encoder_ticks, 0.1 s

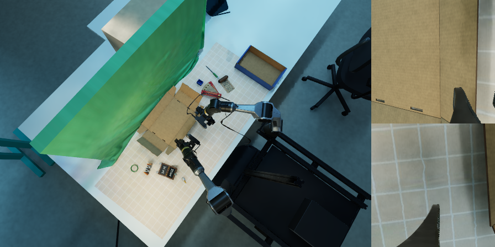R joints 29 121 -104 10 66 -61, 400 -35 107, 10 23 -97, 99 -7 9, 76. L joints -19 99 -64 -9 28 82, 405 161 97, 47 -23 -85, -88 -4 -47, 31. Camera 319 238 1218, 13 -16 -98, -78 -63 0
2382,3427,863,2158,2796,1356,76,1827,3170,1322,1945,2365,2985,31

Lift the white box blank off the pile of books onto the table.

2392,3436,828,2172,2808,1331,77,1827,3170,1322,1945,2365,2985,32
